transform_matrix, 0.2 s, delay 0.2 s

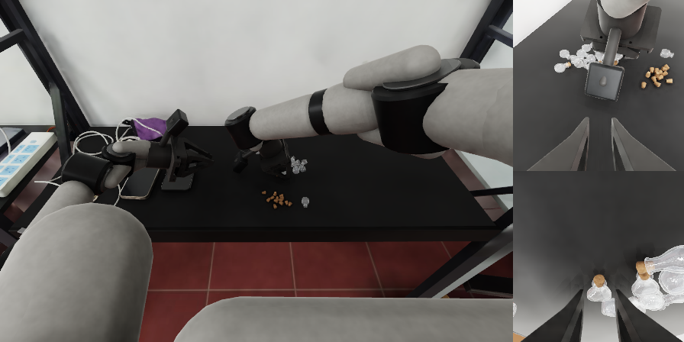R 533 -9 17, 4 -44 -90, 100 7 1, 26. L 503 182 85, 31 -86 -41, -94 -34 1, 19. Base. Camera 64 62 499, 70 1 -72, 1 -100 0
right matrix: -0.059 0.997 0.044 0.533 0.895 0.072 -0.440 -0.009 -0.442 0.013 -0.897 0.017; gripper: 0.026
left matrix: 0.146 -0.940 0.309 0.503 -0.381 -0.341 -0.859 0.182 0.913 0.007 -0.408 0.085; gripper: 0.019
base: 0.000 0.000 0.000

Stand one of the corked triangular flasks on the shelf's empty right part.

right matrix: -0.059 0.997 0.044 0.532 0.895 0.072 -0.440 -0.008 -0.442 0.013 -0.897 0.013
left matrix: 0.148 -0.940 0.309 0.503 -0.382 -0.342 -0.859 0.182 0.912 0.009 -0.409 0.085; gripper: 0.018
